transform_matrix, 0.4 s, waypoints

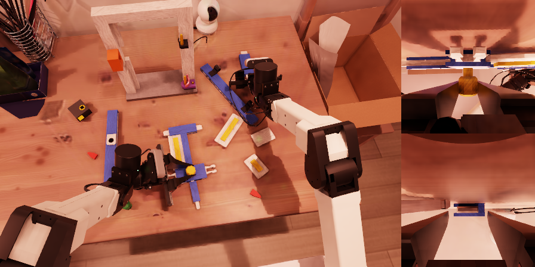R 676 -264 19, 86 -3 -51, 4 100 0, 53. L 350 -9 43, 7 -93 -36, 100 6 3, 26. Camera 152 -4 752, 40 -7 -91, -16 -99 0
right matrix: -0.509 0.038 0.860 0.676 0.023 0.999 -0.030 -0.264 -0.861 0.005 -0.509 0.019; gripper: 0.053
left matrix: 0.004 0.997 0.071 0.350 0.358 0.064 -0.932 -0.009 -0.934 0.029 -0.356 0.043; gripper: 0.026

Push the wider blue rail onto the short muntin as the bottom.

right matrix: -0.508 0.037 0.861 0.679 0.023 0.999 -0.030 -0.263 -0.861 0.004 -0.508 0.011; gripper: 0.049
left matrix: -0.035 0.998 0.055 0.342 0.387 0.064 -0.920 -0.007 -0.922 -0.011 -0.388 0.030; gripper: 0.000
